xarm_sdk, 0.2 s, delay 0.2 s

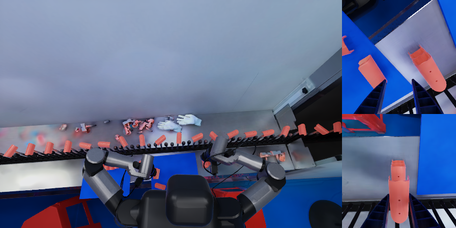R 305 -207 128, 0 2 -100, -10 99 2, 30. L 233 196 88, 9 10 -99, 46 88 13, 41. Camera 58 26 1291, 45 2 -89, 2 -100 -1
right.set_servo_cartesian([305.2, -206.7, 128.2, 179.1, 0.2, -174.3])
right.set_gripper_position(252)
left.set_servo_cartesian([232.9, 195.9, 88.5, 172.7, 1.8, 152.1])
left.set_gripper_position(344)

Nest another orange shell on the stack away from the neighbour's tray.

right.set_servo_cartesian([305.0, -206.5, 128.0, 179.1, 0.2, -174.3])
right.set_gripper_position(164)
left.set_servo_cartesian([195.9, 148.7, 74.9, 177.5, -1.7, 118.8])
left.set_gripper_position(350)
